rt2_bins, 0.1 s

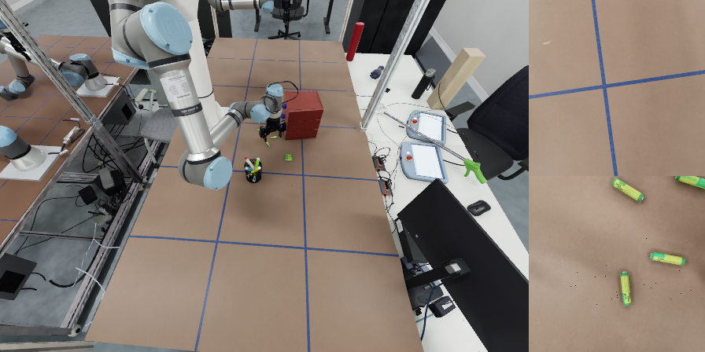R 418 -229 91, 0 -1 -100, 90 43 -1, 88. L 479 746 289, 12 2 -99, -17 -99 -4, 88. Camera 431 -1133 1009, -4 58 -82, 100 6 0

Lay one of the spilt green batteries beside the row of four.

0 128 128 128 128 128 127 0 128 128 128 128 128 128 0
